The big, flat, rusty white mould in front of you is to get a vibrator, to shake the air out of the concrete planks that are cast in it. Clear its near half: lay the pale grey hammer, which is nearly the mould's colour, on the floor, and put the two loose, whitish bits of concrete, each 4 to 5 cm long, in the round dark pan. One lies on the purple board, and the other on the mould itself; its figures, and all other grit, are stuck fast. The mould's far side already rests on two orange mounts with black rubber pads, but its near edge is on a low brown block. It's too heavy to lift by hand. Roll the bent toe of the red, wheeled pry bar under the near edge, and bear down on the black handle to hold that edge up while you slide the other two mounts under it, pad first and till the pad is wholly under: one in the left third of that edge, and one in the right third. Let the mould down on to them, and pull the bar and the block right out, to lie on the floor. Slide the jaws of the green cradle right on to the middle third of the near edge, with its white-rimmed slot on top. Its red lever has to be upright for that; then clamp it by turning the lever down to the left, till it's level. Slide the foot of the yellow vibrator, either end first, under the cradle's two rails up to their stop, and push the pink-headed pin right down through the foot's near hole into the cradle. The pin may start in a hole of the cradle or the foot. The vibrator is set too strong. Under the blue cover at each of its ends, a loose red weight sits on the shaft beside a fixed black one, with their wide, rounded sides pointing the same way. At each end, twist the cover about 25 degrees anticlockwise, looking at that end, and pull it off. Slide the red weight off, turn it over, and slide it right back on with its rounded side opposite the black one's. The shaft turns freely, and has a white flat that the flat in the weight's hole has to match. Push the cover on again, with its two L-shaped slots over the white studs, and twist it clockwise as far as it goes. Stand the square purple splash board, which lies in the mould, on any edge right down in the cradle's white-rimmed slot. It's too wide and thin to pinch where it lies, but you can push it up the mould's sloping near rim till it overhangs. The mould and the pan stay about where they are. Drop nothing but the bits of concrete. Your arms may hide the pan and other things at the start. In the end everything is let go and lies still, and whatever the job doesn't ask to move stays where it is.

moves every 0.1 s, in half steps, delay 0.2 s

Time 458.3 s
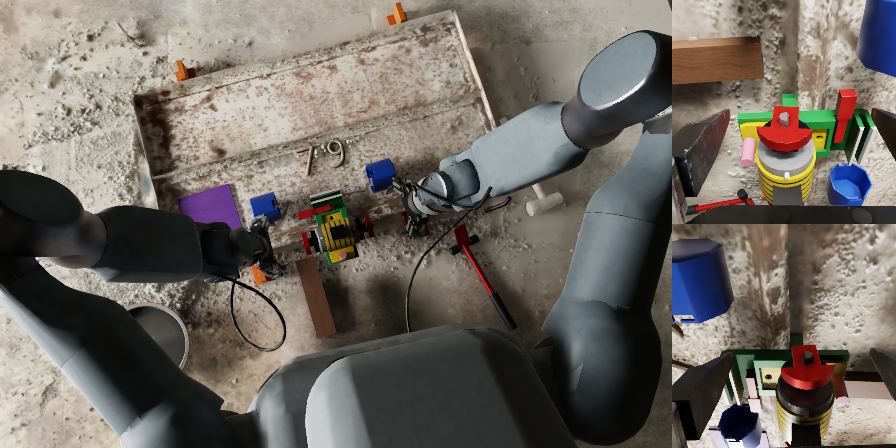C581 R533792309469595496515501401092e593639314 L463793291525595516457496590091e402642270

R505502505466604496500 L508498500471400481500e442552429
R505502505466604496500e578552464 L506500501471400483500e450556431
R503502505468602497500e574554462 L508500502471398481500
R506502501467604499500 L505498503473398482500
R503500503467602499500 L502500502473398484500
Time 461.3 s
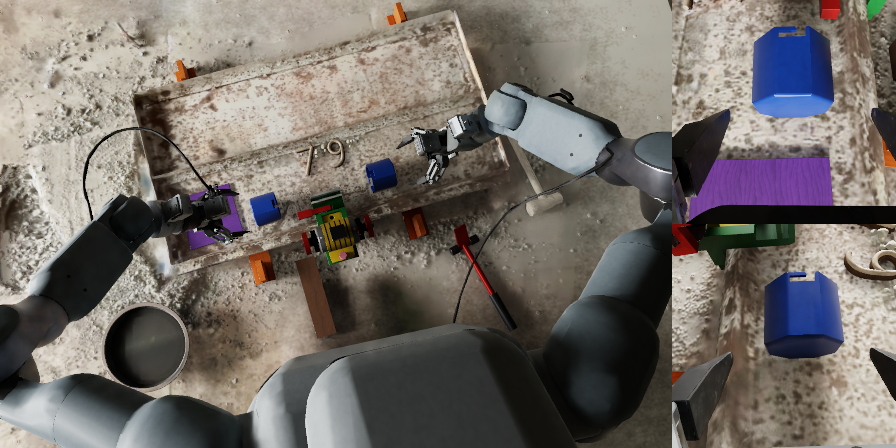C581 R535800336438577484473498596092e618680296 L444802308561577519530501405091e384678232

L504500499
L504500499
L504500499
L504500499
L504500499
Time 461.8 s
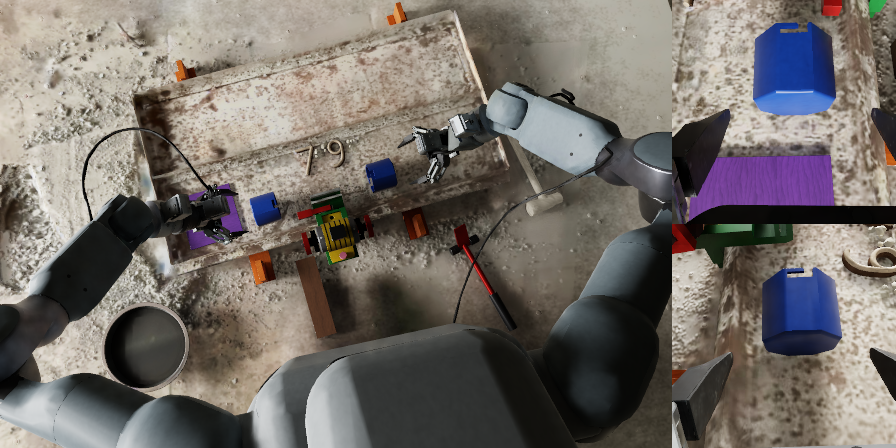C581 R535800336438577484473498596092e618681296 L444802308561577519530500404091e384678233

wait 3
R482522500498500498500 L514522509
R466538498 L525540516
R468530495 L520534511
R482528496 L511528507
R484528498 L513528507
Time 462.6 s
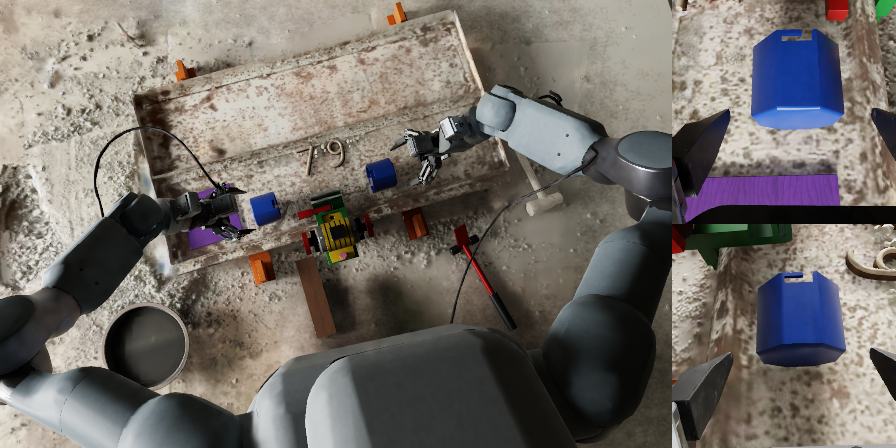C581 R530805335439577483472499596092e614684297 L449807310562576519529500404091e387682236

R479528493 L519526504
R484522496 L512522503
R490516500 L506516501
R490512500 L506514501
R492512500 L506512501
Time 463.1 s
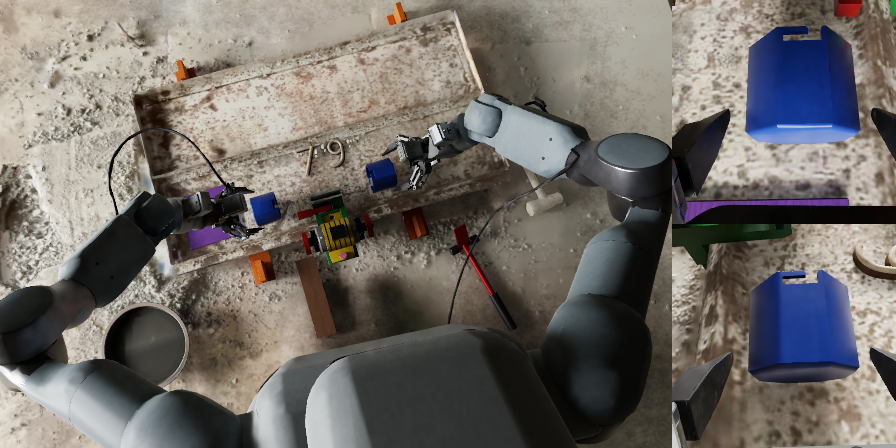C581 R527811334439577483473499596092e610688298 L452813312562576519529500404091e390686239

R490512498 L508512502
R490512498 L508512502
R490512498 L508512502
R494508499 L504510501
R498504500 L500506500
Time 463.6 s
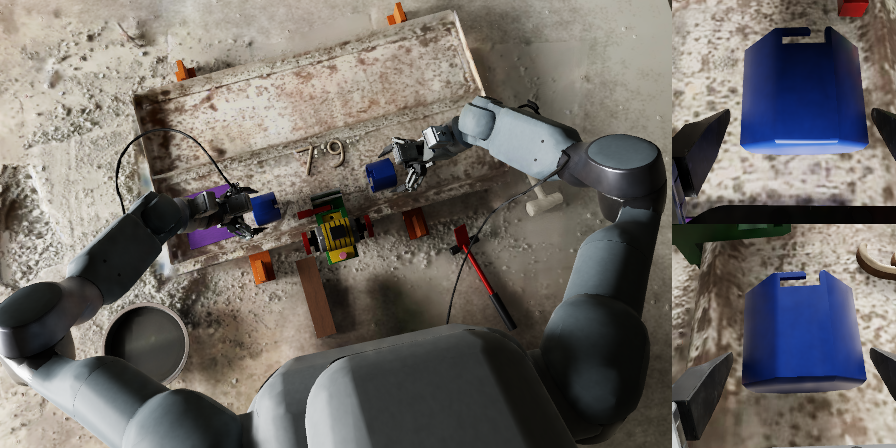C581 R524813334439577483473499596092e608689298 L455815312562576519529500404091e391688241

hold
hold
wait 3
R498500500500500498460 L500500500498500500460
R498500500500500498460 L500500500498500500460
R498498500500500500460 L500500500500500500460
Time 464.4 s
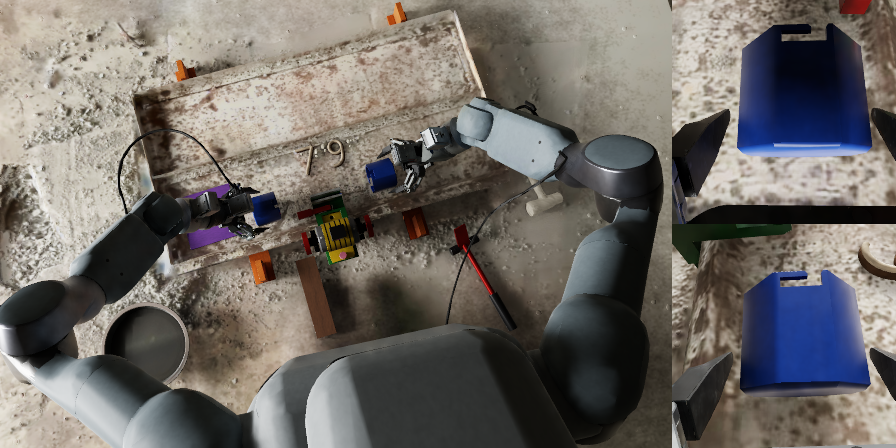C581 R524814334439578484473499596081e607690299 L455816312562576519530500404081e392688241

R499496504502500500460 L498500500500500500460
R499496504502500500460 L500498500500500500460
R500496502500500500460 L500498500500500500460
R501498504
R501498504
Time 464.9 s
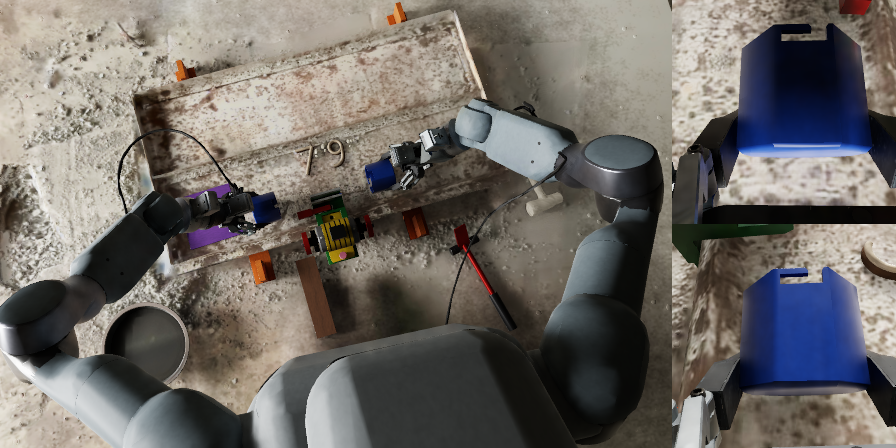C581 R524814333439578484473499596069e607690299 L455816312562576519530500404069e392688241

R501496504
R501496504
R499496504
R499496504
R501496504
R501496504
R501496504
R501496504
R501496504
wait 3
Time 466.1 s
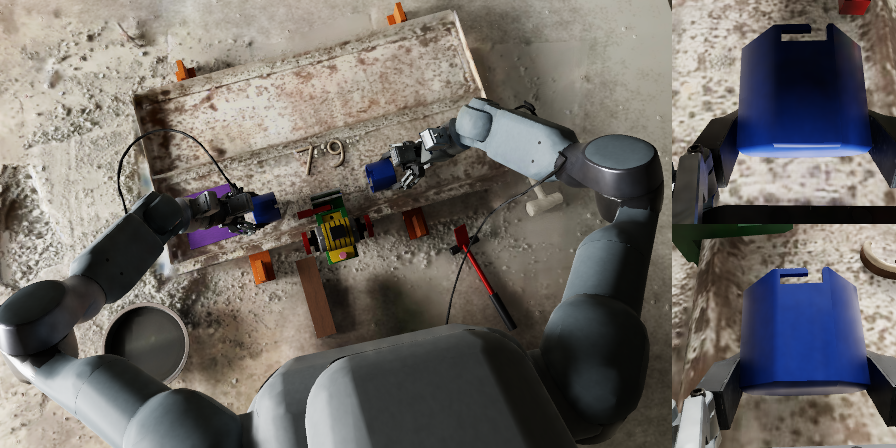C581 R524814334439578484473499596069e608689298 L455816312562576519530500404069e391687241

hold
R498474498 L501476496
R499448494502500500490 L502450492498500500490
R502450474507498504490 L512450476495500497490
R503464451511498507490 L525462461493502496490
R508482430511498505490 L530482441491502496490
R508492428513498505490 L528492439491502496490
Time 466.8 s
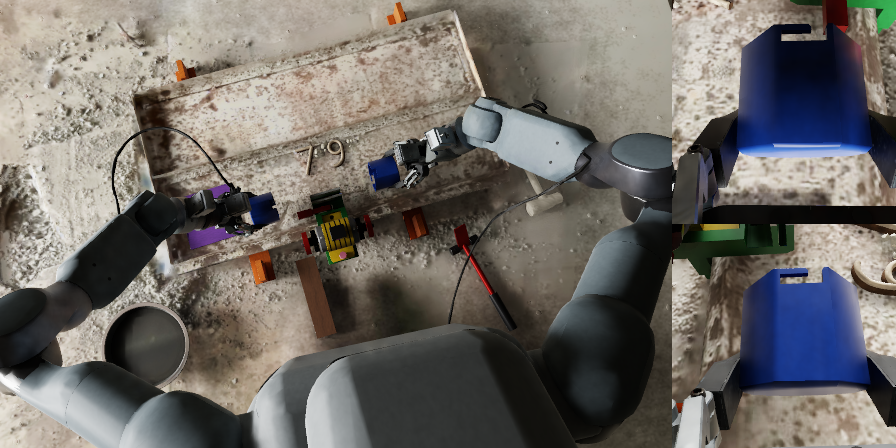C581 R526805330438578488473493596069e616683295 L456808308562577516530496405069e388683237

R508498422511498507490e552496452 L525498434489502495490
R509498424511498507490e546498453 L526498438489502495490e493504470
R503496451507500504490 L518500459492500498490e497508477
R501496459503500503490 L517500469495500497490
R502498464507498504490 L515498469495500497490
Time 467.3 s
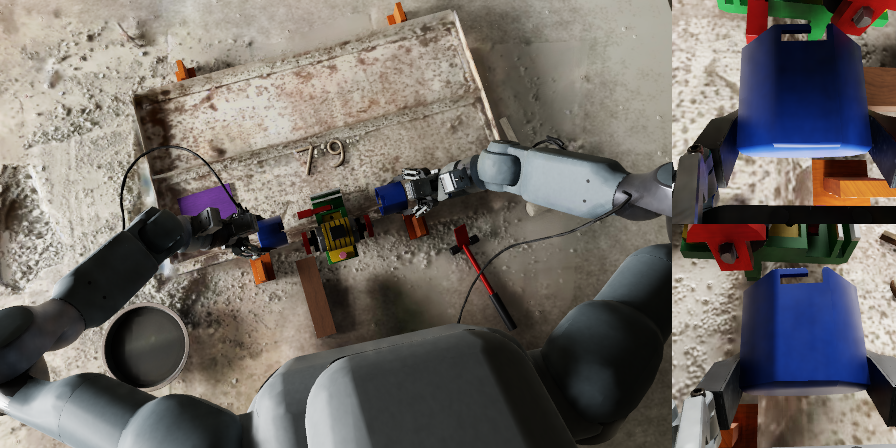C581 R529804316436576497473482595069e628680286 L461806294564576509529487405069e385682231

R509502459505498503490 L512500464495500497490
R504500464503500503490 L511500468
R496500472 L515502479496500499490
R491502475502498500490 L517502488
R490500481 L518500492
